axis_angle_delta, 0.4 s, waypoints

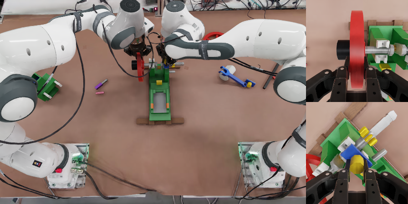R 478 -19 175, -8 7 -99, -69 -72 0, 22. L 492 119 211, 5 0 -100, 0 -100 0, 23. Camera -47 30 1042, 33 2 -94, -1 -100 -3

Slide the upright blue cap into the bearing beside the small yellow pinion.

right position: 0.9 0.0 -0.1; rotation: -0.23 -0.75 -0.62 0.6; gripper: 0.0
left position: 0.0 0.0 0.0; rotation: 0.52 -0.78 0.36 0.1; gripper: 0.0
